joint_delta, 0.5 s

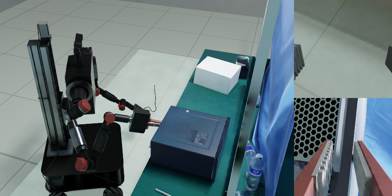R joints 124 -31 -82 -130 48 81 -59, 502 -460 164, 96 -1 -26, 26 -1 96, 17. L joints -91 -100 84 -50 24 5 -13, 544 380 -453, 73 -2 -69, -1 -100 2, 70. Torso joints 258. Base. Camera 262 -1901 1342, 10 82 -56, 99 -12 0

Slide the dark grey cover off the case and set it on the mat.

R493505509486504506509483 B500500503
